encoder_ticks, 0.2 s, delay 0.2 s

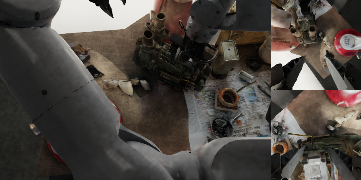R joints 7 -74 -27 -87 23 8 63, 364 24 147, -13 10 -99, 58 81 1, 61. L joints 153 54 -134 -64 -43 -24 -79, 481 237 276, -13 -22 -97, -81 58 -3, 55. Camera 2 200 838, 37 -3 -93, 0 -100 3
2129,1206,1743,1060,2312,2139,2770,61,3793,2667,519,1322,1556,1774,1147,55

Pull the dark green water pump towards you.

2124,1246,1757,988,2366,2293,2729,20,3782,2776,542,1305,1599,1705,1203,54
